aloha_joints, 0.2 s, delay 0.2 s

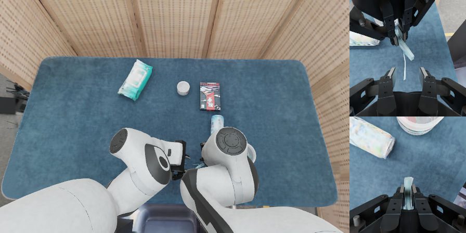R joints 11 -10 6 -164 2 154 34, 343 -150 98, 0 0 -100, -90 -43 0, 10. L joints -37 1 -2 -152 -80 152 81, 327 -66 107, -3 -56 -83, -100 3 1, 40. Camera 226 -31 852, 36 2 -93, 7 -100 0
[-0.646, 0.024, -0.028, -2.646, -1.398, 2.656, 1.416, 0.47, 0.195, -0.174, 0.100, -2.862, 0.038, 2.692, 0.600, 0.12]

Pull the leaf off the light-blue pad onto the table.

[-0.654, 0.066, -0.026, -2.620, -1.423, 2.672, 1.466, 0.47, 0.195, -0.174, 0.100, -2.862, 0.038, 2.692, 0.600, 0.00]
